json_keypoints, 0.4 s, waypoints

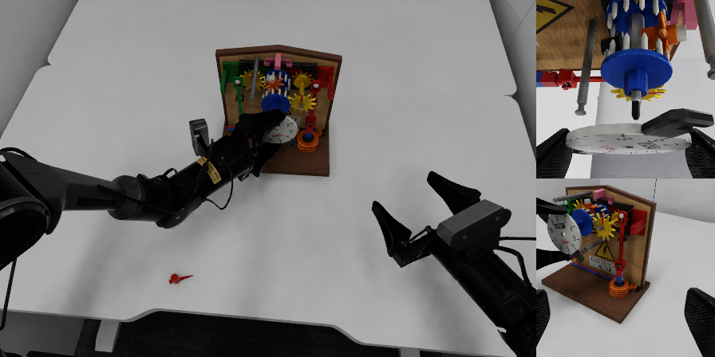R 286 -214 220, 83 54 -18, 55 -83 4, 90. L 412 -12 176, 73 -68 -7, 2 -8 100, 75. Camera 16 -43 702, 50 5 -87, 10 -99 0
{"right": {"points": [186.8, -278.3, 241.7, 255.7, -168.2, 218.2, 316.0, -259.7, 222.6]}, "left": {"points": [324.6, 69.5, 184.4, 413.3, -15.9, 223.3, 411.4, -8.0, 128.4]}}

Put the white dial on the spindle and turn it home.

{"right": {"points": [184.3, -281.2, 239.5, 256.5, -172.5, 219.6, 313.9, -266.6, 218.8]}, "left": {"points": [326.1, 71.1, 186.3, 414.4, -12.2, 206.7, 413.9, -8.1, 152.2]}}
